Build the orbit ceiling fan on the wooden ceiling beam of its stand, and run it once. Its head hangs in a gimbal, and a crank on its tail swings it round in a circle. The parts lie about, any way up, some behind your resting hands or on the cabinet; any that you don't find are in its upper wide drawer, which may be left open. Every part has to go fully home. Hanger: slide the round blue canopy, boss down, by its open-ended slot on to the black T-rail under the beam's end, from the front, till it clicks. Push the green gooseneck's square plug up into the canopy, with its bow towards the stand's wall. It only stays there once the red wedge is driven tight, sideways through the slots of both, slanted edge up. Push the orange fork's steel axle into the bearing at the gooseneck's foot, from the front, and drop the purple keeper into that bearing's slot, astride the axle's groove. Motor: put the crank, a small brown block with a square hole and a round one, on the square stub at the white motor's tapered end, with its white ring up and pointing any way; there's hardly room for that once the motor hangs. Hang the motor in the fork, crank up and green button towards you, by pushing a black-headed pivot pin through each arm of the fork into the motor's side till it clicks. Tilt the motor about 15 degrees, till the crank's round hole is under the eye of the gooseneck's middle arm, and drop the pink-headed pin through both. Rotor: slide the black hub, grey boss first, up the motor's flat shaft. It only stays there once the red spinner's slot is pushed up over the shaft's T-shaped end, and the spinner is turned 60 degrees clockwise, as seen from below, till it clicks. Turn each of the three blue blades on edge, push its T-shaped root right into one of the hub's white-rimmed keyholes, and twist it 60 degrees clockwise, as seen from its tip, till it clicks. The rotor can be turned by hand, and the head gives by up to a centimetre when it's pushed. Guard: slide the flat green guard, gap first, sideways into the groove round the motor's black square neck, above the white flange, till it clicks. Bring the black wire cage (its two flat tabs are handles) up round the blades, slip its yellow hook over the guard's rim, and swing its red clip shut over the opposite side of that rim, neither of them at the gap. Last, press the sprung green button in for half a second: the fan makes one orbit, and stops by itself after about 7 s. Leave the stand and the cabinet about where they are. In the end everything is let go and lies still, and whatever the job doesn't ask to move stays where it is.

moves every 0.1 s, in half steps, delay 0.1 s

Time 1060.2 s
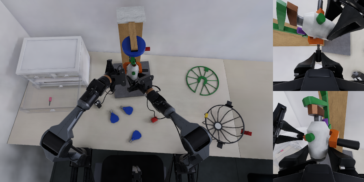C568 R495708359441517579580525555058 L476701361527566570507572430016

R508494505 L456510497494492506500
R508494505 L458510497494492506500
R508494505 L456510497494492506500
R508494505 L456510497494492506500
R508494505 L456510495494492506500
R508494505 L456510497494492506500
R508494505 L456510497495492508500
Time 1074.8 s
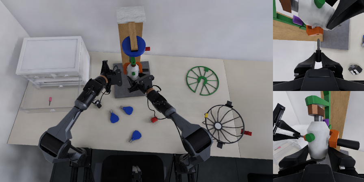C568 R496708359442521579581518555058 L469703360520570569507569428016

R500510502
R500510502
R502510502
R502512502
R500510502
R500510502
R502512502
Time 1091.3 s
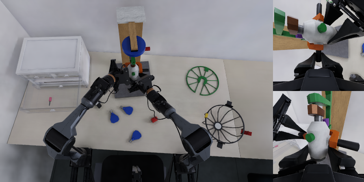C568 R497709359443521580582513555058 L481702361527568568508569428016

R504508502 L514484501506502496500
R504508502498500494500 L514482499506504496500
R504508502498500494500 L514482499506504496500
R504508502498500494500 L512482501506504496500
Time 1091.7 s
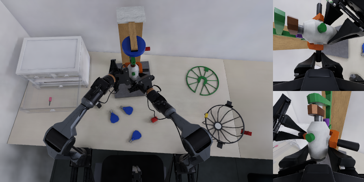C568 R497709359443521580582513555058 L481702361527568568508569428016

R504508502 L512482501506504496500
R504508502 L512482501506504496500
R504508502 L512484501506502496500
R504508502 L512482501506502496500
R504508502 L514482499506502494500
R504508502 L514482499506504494500
R502504500498500496490 L506492500502502498490
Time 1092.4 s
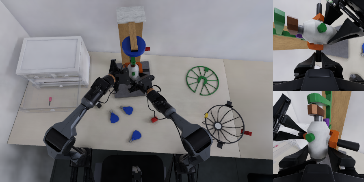C568 R497709359443522579582513555058 L481702361527568568508569428016

R500502500500500498490 L500502500500500500490
R500498500 L502500500500500500515
R498496500500500502490 L502498500500500500515
R498496500 L502498500500500500510
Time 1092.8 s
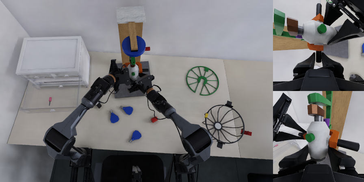C568 R497709359443522579582512556058 L481702360528568568508569428023

R502496502 L492502502
R502496502 L490494495
R502496502 L485488487
R502496502 L480476473
R502496502 L476464461
R502496502 L457466461496494500512
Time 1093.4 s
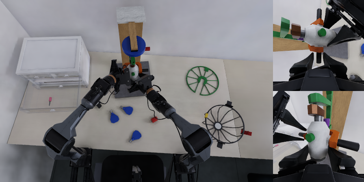C568 R496709359443522579582512556058 L482699359529567568508569428029

R502496502 L438476468492488500512
R502496502 L415496485486478499506
R502496502 L398516498482470499500
L410524502482474499500
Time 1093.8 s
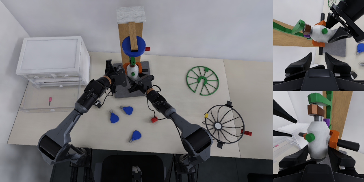C568 R496709359443522579582513556058 L476693355528567569515568428040

L408528502480472497500
L402530500480470495500
L408528500482470495500
L404528496480468493500
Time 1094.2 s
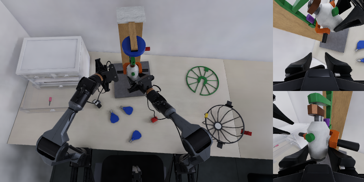C568 R496709359443522579582513556058 L462696358520571567530561426040

L399530492479466491500
L409528490482470493500
L409528484481470491500
L404530478479468489500
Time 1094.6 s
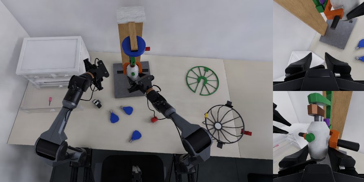C568 R496709359443522579582513556058 L451699359515575565543554428040

L416526477481472491500
L414530475481470491500
L408534474479468491500
L416532473481472491500
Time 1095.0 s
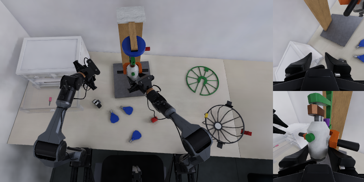C568 R496709359443522579582513556058 L438702358509578561560545433040

L414534473481472491500
L412538471479470491500
L418536473481472491500
L416542471479470491500
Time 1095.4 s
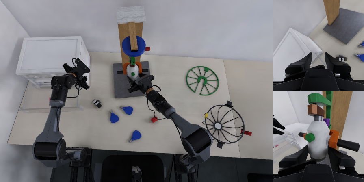C568 R496709359443522579582513556058 L427705357505581558570538440040

L412548471477470491500
L416550471477472491500
L414556471475472492500
L414558469475470490500
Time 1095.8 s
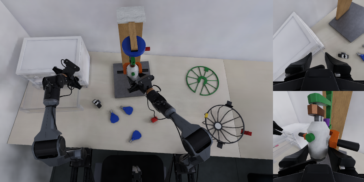C568 R496709359443522579582513556058 L414708356500584554581531450040

L416558467475470490500
L417556461477470489500
L419554457479470489500
L423554455479472489500
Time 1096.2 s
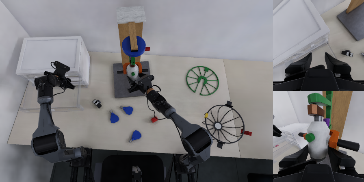C568 R496709359443522579582513556058 L401715354497588547589524462040

L423556449477470487500
L424556443477470485500
L430554442479470485500
L432554438481470483500
